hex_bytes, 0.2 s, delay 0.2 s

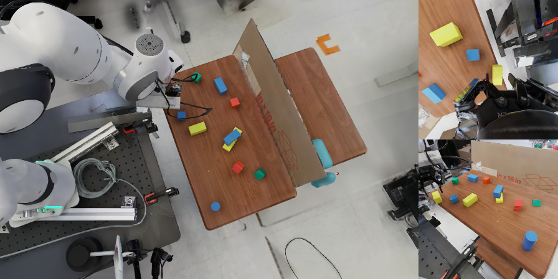R -163 984 415, -5 100 0, -100 -5 3, 58. Camera 1029, 0 97 25, 100 0 0

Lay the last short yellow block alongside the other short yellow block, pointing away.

7FE80282F80080080058A
